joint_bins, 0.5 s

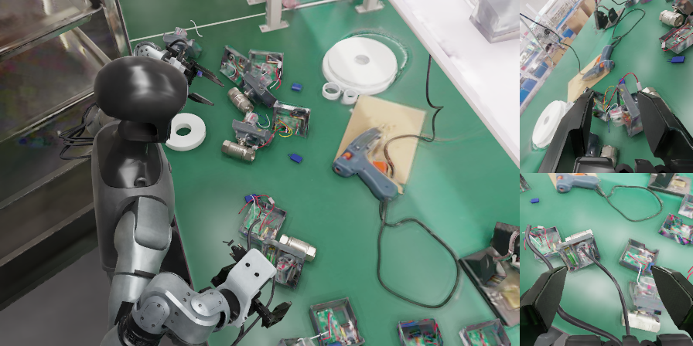R joints 24 -64 -94 -38 58 85 65, 171 -269 203, 71 35 -61, 42 -91 -3, 82. L joints 13 39 64 -39 -30 10 -79, 187 213 173, 70 -66 -28, -66 -44 -61, 41. Camera 74 -572 972, 15 56 -82, 96 -27 0

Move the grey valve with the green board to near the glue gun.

128 128 128 128 128 128 128 255 127 146 100 142 141 75 136 126
